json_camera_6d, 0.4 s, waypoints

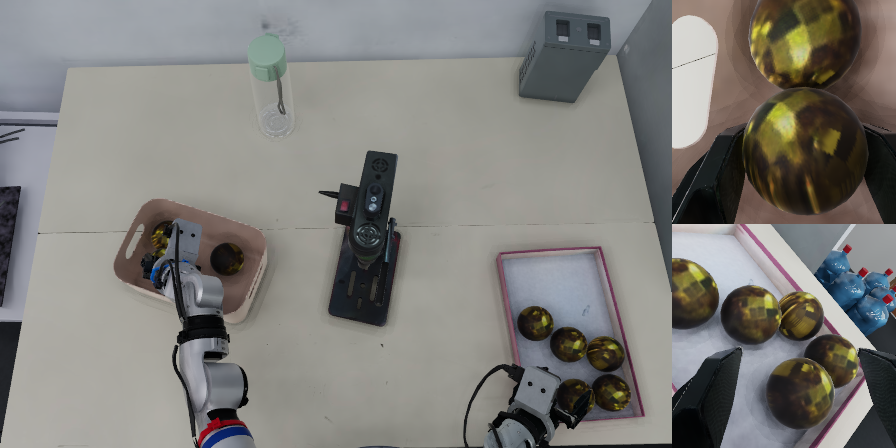R 357 249 967, 71 -42 57, 70 33 -64, 68. L -303 70 1094, -42 -14 90, 86 25 44, 57. Camera 1079, 1 -39 -92
{"right": {"position": [0.357, 0.249, 0.967], "rotation": [-0.081, -0.848, -0.524, 0.700, 0.326, -0.635], "gripper": 0.068}, "left": {"position": [-0.303, 0.070, 1.094], "rotation": [0.288, -0.957, -0.010, 0.861, 0.255, 0.441], "gripper": 0.057}}

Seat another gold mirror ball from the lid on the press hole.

{"right": {"position": [0.366, 0.266, 0.972], "rotation": [0.073, -0.844, -0.531, 0.607, 0.460, -0.648], "gripper": 0.069}, "left": {"position": [-0.305, 0.057, 1.086], "rotation": [0.301, -0.953, -0.039, 0.849, 0.249, 0.465], "gripper": 0.050}}
